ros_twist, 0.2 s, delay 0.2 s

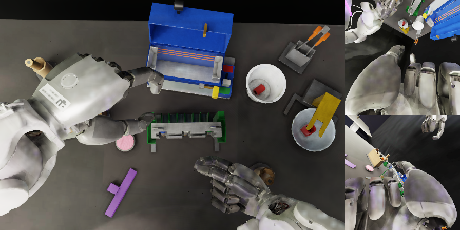R 306 -41 177, 23 95 19, -18 -15 97, 21, tips -51 -72 198, -48 -99 197, -29 -70 100, -9 -76 95, 9 -85 85. L 399 50 389, 6 -58 -81, 96 -18 21, 28, tips -46 78 194, -44 113 193, -23 78 97, -4 79 90, 17 85 83. Camera 302 11 866, 16 1 -99, 4 -100 -1

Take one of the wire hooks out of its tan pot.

right_twist: {linear: {x: -0.002, y: -0.015, z: 0.037}, angular: {x: -0.32, y: -0.45, z: 0.07}}
right_gripper: {position: 0.024}
right_thumb: {thumb_x: 0.000, thumb_y: 0.000, thumb_z: 0.000}
right_index: {index_x: 0.000, index_y: 0.000, index_z: 0.000}
right_middle: {middle_x: 0.000, middle_y: 0.000, middle_z: 0.000}
right_ring: {ring_x: 0.000, ring_y: 0.000, ring_z: 0.000}
right_little: {little_x: 0.000, little_y: 0.000, little_z: 0.000}
left_twist: {linear: {x: 0.000, y: 0.000, z: 0.000}, angular: {x: 0.00, y: 0.00, z: 0.00}}
left_gripper: {position: 0.030}
left_thumb: {thumb_x: 0.000, thumb_y: 0.000, thumb_z: 0.000}
left_index: {index_x: 0.000, index_y: 0.000, index_z: 0.000}
left_middle: {middle_x: 0.000, middle_y: 0.000, middle_z: 0.000}
left_ring: {ring_x: 0.000, ring_y: 0.000, ring_z: 0.000}
left_little: {little_x: 0.000, little_y: 0.000, little_z: 0.000}
